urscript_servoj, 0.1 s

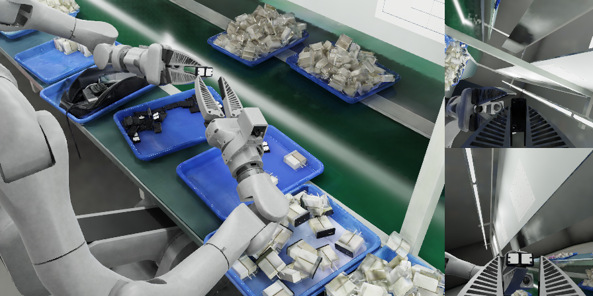R joints -89 -36 -6 -98 59 -6 62, 479 -49 301, 32 89 32, 93 -22 -30, 51. L joints 21 57 97 -76 -159 65 -40, 491 4 304, 18 -96 23, 36 28 89, 18. Camera -121 -813 910, 49 59 -64, 77 -64 -1
servoj([-1.5530, -0.6206, -0.1134, -1.7152, 1.0365, -0.1023, 1.0905]) # right
rq_move(147) # right
servoj([0.3744, 0.9959, 1.6865, -1.3200, -2.7689, 1.1387, -0.6959]) # left
rq_move(217) # left

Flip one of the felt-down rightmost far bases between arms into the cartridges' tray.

servoj([-1.5442, -0.6212, -0.1249, -1.7195, 1.0392, -0.1154, 1.0778]) # right
rq_move(146) # right
servoj([0.3744, 0.9966, 1.6865, -1.3206, -2.7710, 1.1387, -0.6948]) # left
rq_move(228) # left
